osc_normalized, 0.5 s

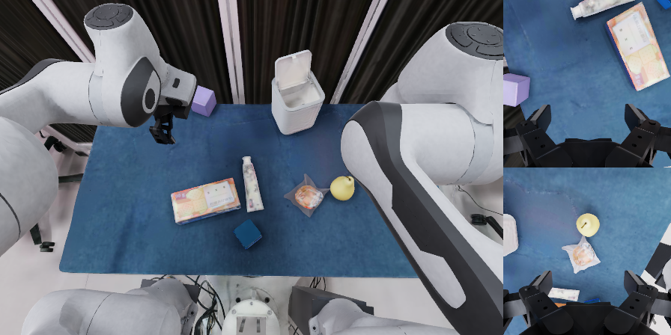R 368 -206 318, 0 2 -100, -89 -46 -1, 85. L 447 242 258, 3 -1 -100, -100 10 -3, 85. Camera 116 -1 863, 36 6 -93, 10 -99 -2

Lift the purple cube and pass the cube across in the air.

[0.144, 0.108, 0.030, -0.003, 0.005, 0.377, -1.00, 0.389, 0.015, -0.211, 0.000, 0.002, -0.077, -1.00]
